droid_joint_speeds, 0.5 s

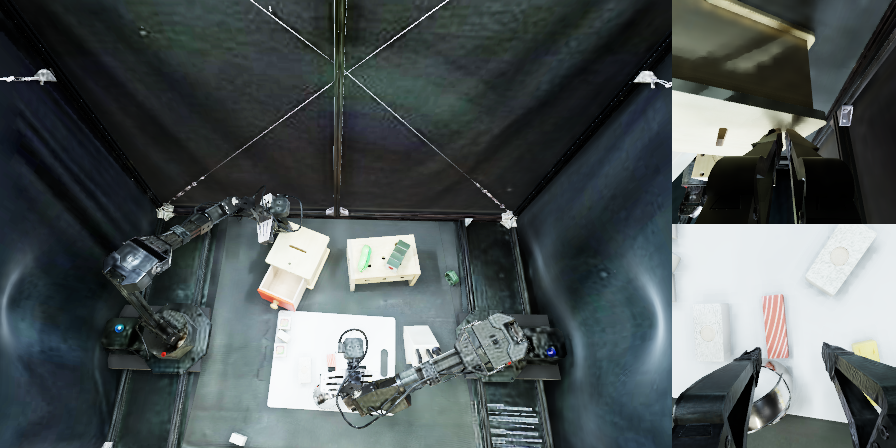R joints 23 20 4 -29 68 124, -87 -29 95, 41 18 -89, 7 -98 -17, 47. L joints 60 9 21 -52 45 90, 322 144 120, 2 -68 -73, 100 3 0, 0. Camera -206 -7 1256, 44 1 -90, 2 -100 1

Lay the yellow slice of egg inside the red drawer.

[0.22, -0.08, 0.14, 0.08, 0.08, -0.03, 0.25, 0.00, 0.00, 0.00, 0.00, 0.00, -0.01, 1.00]
